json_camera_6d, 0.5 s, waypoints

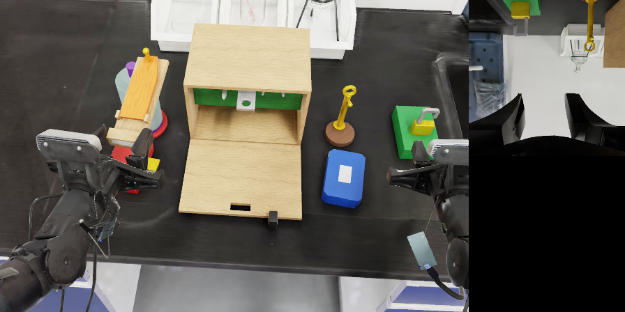R 319 -11 730, 8 -64 77, -100 -6 6, 40. L -160 -31 676, 25 -69 68, -97 -13 22, 51. Camera 816, 0 -57 -82
{"right": {"position": [0.319, -0.011, 0.730], "rotation": [-0.010, 0.768, 0.640, -0.996, -0.061, 0.058], "gripper": 0.040}, "left": {"position": [-0.160, -0.031, 0.676], "rotation": [0.064, 0.714, 0.697, -0.966, -0.131, 0.223], "gripper": 0.051}}

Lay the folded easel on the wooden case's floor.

{"right": {"position": [0.319, -0.011, 0.730], "rotation": [-0.011, 0.767, 0.641, -0.996, -0.062, 0.057], "gripper": 0.040}, "left": {"position": [-0.136, 0.093, 0.739], "rotation": [-0.214, 0.822, 0.528, -0.975, -0.211, -0.067], "gripper": 0.009}}
